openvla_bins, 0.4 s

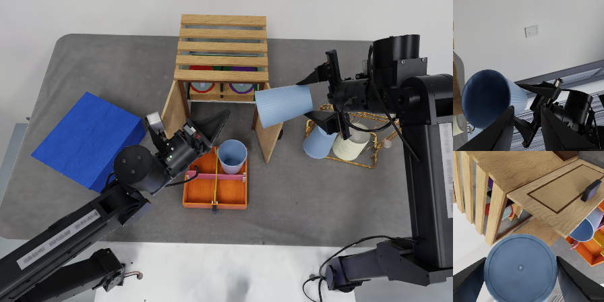R 163 -109 594, -58 -11 81, 29 90 34, 61. L -5 -64 544, 74 -65 18, 8 -19 -98, 24. Camera 855, 1 -40 -92

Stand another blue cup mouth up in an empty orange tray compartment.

111 129 130 121 109 133 98 128 128 128 128 128 128 68
